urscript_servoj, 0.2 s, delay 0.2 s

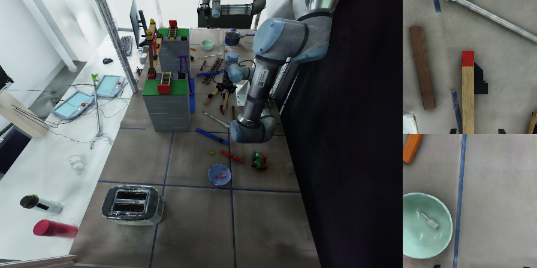R joints 89 -100 97 -97 133 -9, 392 -843 171, -14 -1 -99, 8 -100 0, 88. L joints -14 -118 -118 -79 -98 -161, 238 118 110, 2 -1 -100, 98 -18 2, 48. Camera 384 1118 1019, 2 -57 -82, -100 -5 1
servoj([1.5593, -1.7425, 1.7007, -1.6901, 2.3268, -0.1647]) # right
rq_move(0) # right
servoj([-0.2374, -2.0598, -2.0678, -1.3853, -1.7071, -2.8028]) # left
rq_move(115) # left

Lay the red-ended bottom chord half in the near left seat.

servoj([-0.2319, -2.0523, -2.0699, -1.3862, -1.7183, -2.8099]) # left
rq_move(114) # left
